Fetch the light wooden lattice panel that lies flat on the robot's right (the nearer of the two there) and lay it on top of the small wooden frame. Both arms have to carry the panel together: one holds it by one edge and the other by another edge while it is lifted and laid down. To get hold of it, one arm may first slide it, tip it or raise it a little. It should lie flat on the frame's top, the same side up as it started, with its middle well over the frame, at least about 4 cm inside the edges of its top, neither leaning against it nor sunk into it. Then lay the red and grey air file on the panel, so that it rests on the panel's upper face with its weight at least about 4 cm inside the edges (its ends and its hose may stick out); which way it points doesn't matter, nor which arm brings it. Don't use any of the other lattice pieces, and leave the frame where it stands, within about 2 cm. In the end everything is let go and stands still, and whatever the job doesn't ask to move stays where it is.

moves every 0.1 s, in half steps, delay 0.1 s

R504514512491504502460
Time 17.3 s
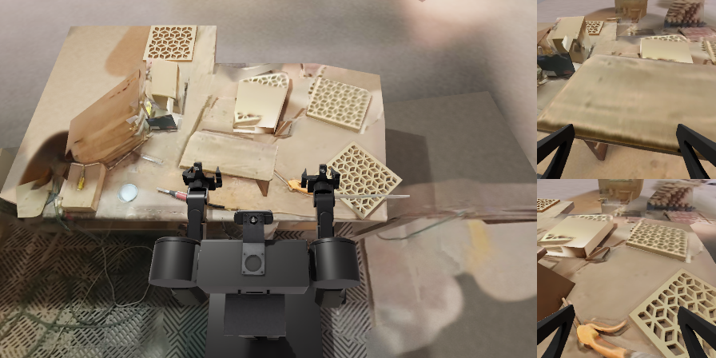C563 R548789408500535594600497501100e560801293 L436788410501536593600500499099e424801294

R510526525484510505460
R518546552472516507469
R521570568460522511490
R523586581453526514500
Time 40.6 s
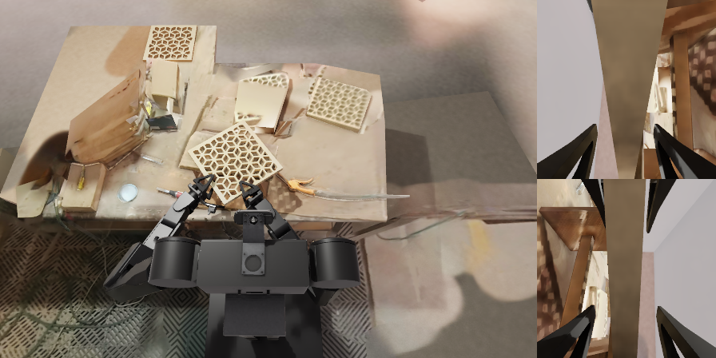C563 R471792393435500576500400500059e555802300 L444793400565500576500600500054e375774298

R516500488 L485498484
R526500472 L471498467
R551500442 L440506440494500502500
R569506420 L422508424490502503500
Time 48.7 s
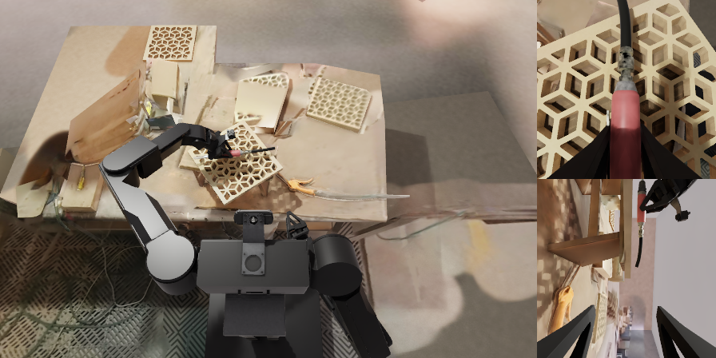C563 R517792361458501591500400501059e584783257 L461785422558581507513499401027e387713369

L499516508
L499504508
L496500508
L496496508
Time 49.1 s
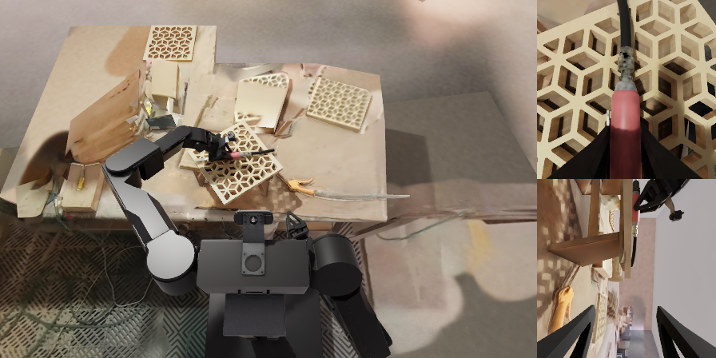C563 R517792361458501591500400501059e584783257 L461788423558581507514499401027e388715370

L496496508
L496496508
L498498507
L497500505
L498500504
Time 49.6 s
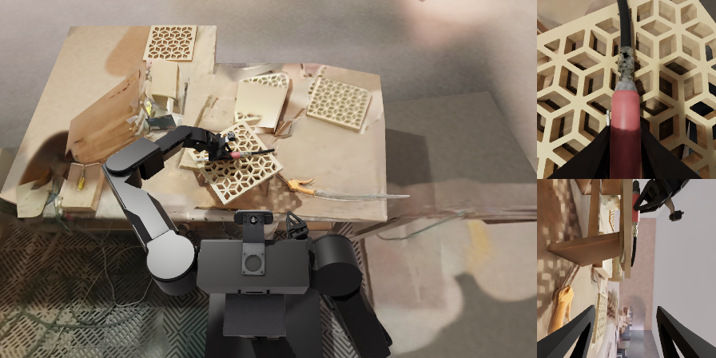C563 R517792361458501591500400501059e584783257 L461788423558581507514499401027e388715370

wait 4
L498500501500500500529
L498500501500500500529
L500500500500500500526
L502500496500502500507
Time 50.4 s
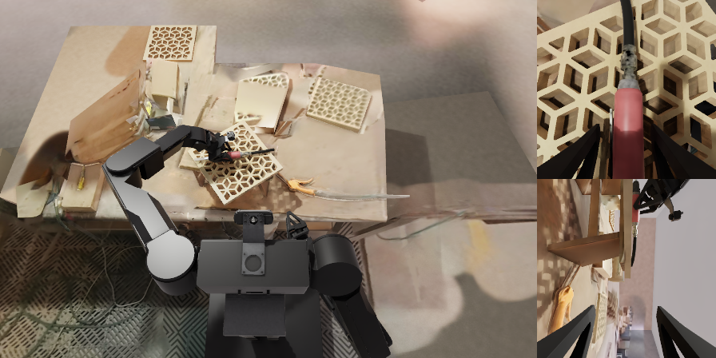C563 R517792361458501591500400501059e584783257 L460789424558581508515500401051e388715370

L503498495
L502498496
L503498498
L490482497
L481466495
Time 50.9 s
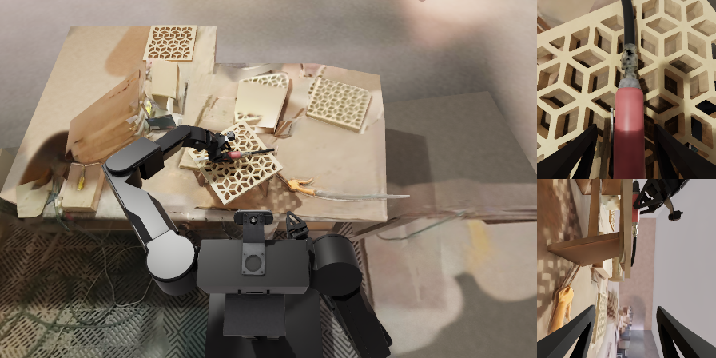C563 R517792361458501591500400501059e584783257 L460788424557582508514500401054e387714369

L457436494
L434418491
L424410494
L431412491
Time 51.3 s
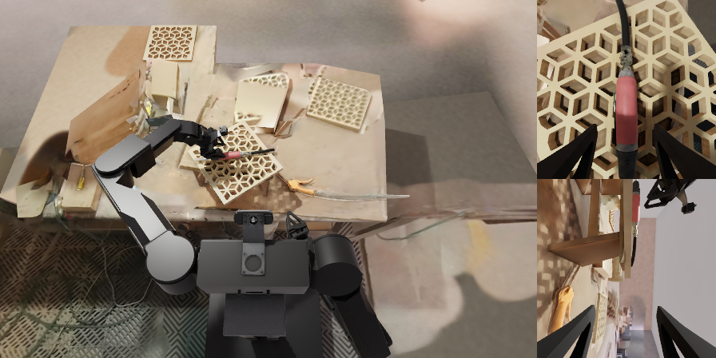C563 R517792361458501591500400501059e584783257 L453776423558581507513500401054e383709366

L450436489e463476463
L460458491e472488471
L482478494
L489494496
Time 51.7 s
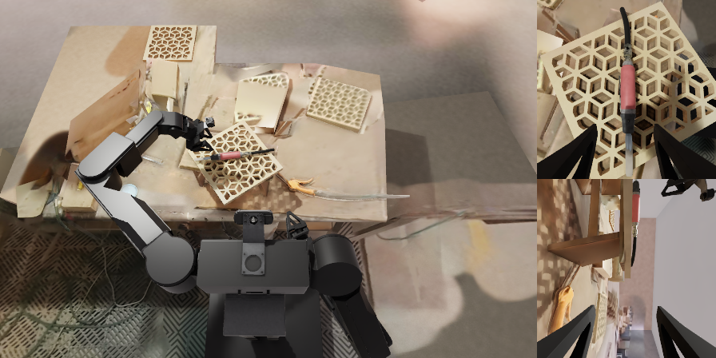C563 R517792361458501591500400501059e584783257 L444764422557581508513500401054e377703361

L492498496
L492498496
L492498496
L493500498
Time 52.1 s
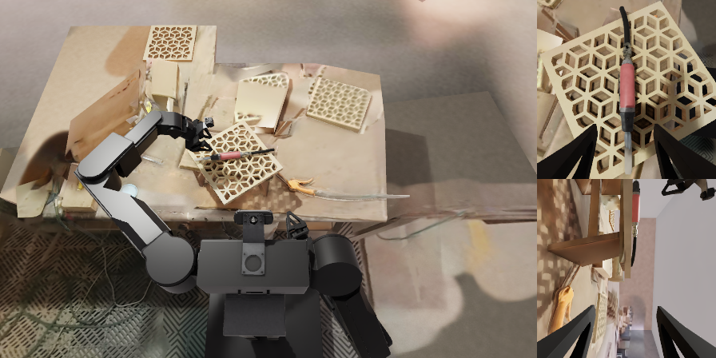C563 R517792361458501591500400501059e584783257 L444764422558581508514500401054e377703360

hold
hold
hold
hold
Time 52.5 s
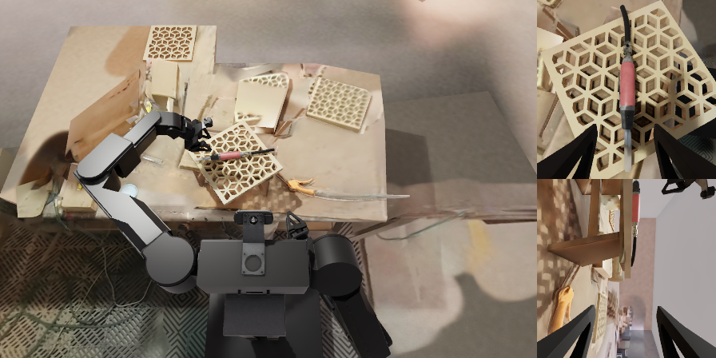C563 R517792361458501591500400501059e584783257 L443764422558581508514500401054e376703360

hold
hold
hold
hold
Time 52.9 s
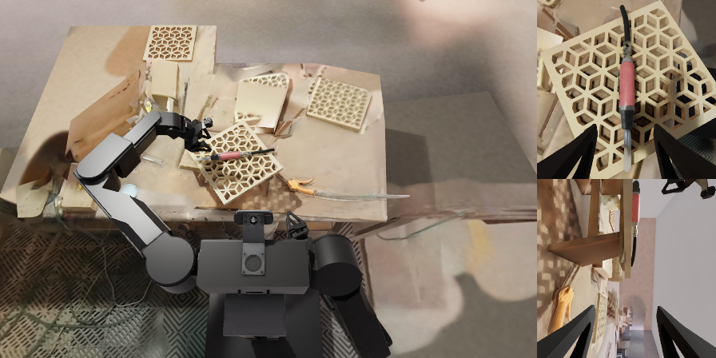C563 R517792361458501591500400501059e584783257 L443764422558581508514500401054e376703360

hold
hold
hold
hold
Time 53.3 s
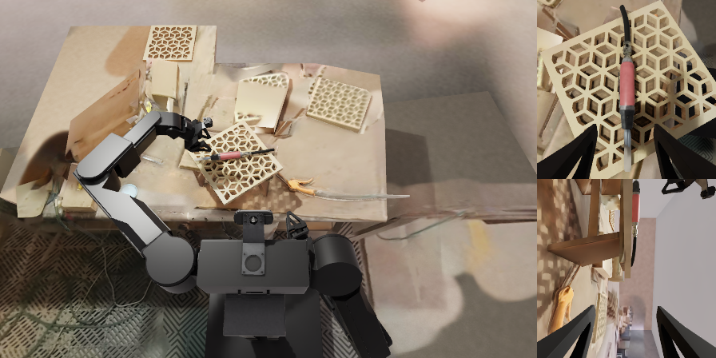C563 R517792361458501591500400501059e584783257 L443764422558581508514500401054e376703360

hold
hold
hold
hold
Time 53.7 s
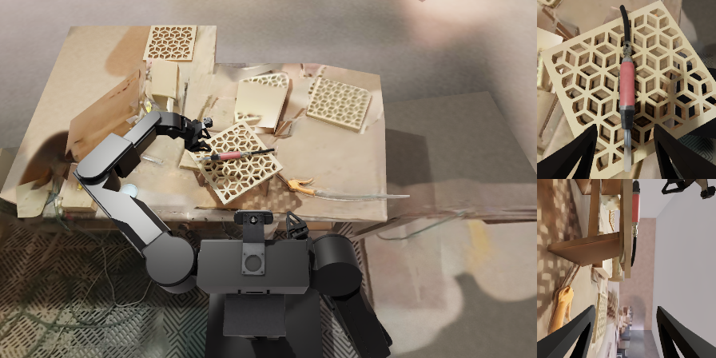C563 R517792361458501591500400501059e584783257 L443764421558581508514500401054e376703360

done
